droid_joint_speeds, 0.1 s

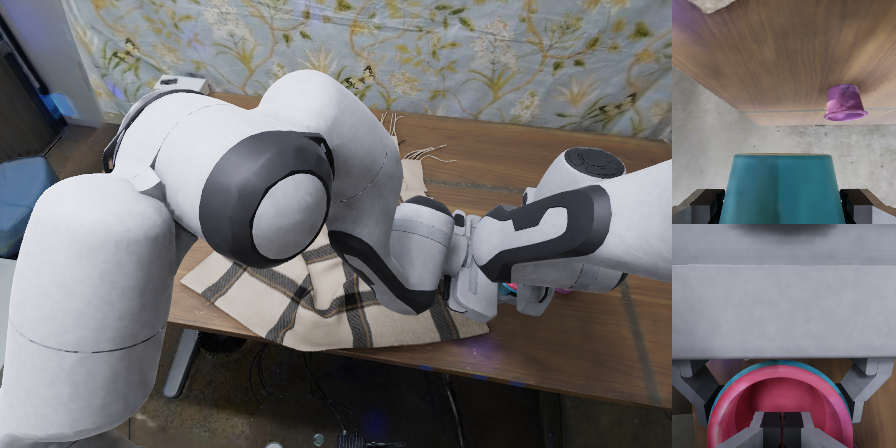R joints 14 1 -15 -152 -2 154 -39, 430 -259 147, 2 -2 -100, 100 -9 2, 1. L joints -19 38 -21 -114 -106 129 20, 431 -250 128, -7 -96 -26, 100 -8 0, 65. Camera -6 -2 807, 60 10 -80, 17 -99 0

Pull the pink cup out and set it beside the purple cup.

[0.00, -0.01, 0.00, -0.01, 0.00, 0.00, 0.10, 0.80, 0.00, 0.00, 0.00, 0.00, 0.00, 0.00, 0.00, 0.22]
